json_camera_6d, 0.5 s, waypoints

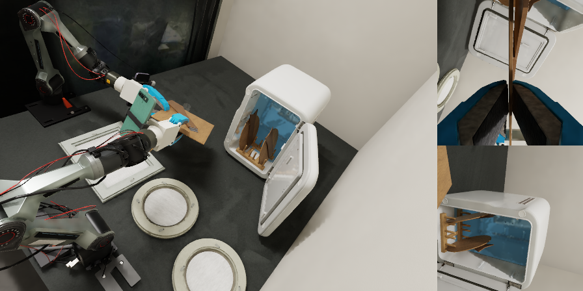R -126 -63 861, 28 -23 93, 43 -84 -34, 39. L -198 -130 973, 86 50 -11, 44 -83 -34, 3. Camera 863, 27 -67 -69
{"right": {"position": [-0.126, -0.063, 0.861], "rotation": [-0.856, -0.498, 0.138, 0.432, -0.836, -0.339], "gripper": 0.039}, "left": {"position": [-0.198, -0.130, 0.973], "rotation": [0.256, -0.242, 0.936, 0.445, -0.830, -0.336], "gripper": 0.003}}

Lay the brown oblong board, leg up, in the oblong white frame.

{"right": {"position": [-0.128, -0.061, 0.854], "rotation": [-0.859, -0.493, 0.135, 0.428, -0.838, -0.338], "gripper": 0.040}, "left": {"position": [-0.197, -0.135, 0.966], "rotation": [0.271, -0.223, 0.936, 0.431, -0.842, -0.325], "gripper": 0.000}}
